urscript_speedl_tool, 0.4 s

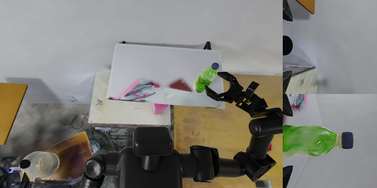R 325 784 410, -71 16 69, 69 -2 72, 95. L -672 1002 -20, 0 25 97, 100 1 0, 94. Camera 1338, -1 92 38, 100 1 0

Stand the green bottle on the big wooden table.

speedl(in_tool([0.000, 0.001, 0.053, 0.00, 0.00, 0.00]), a=5) # right
rq_move(0) # right
speedl(in_tool([0.000, 0.000, 0.000, 0.00, 0.00, 0.00]), a=5) # left
rq_move(0) # left
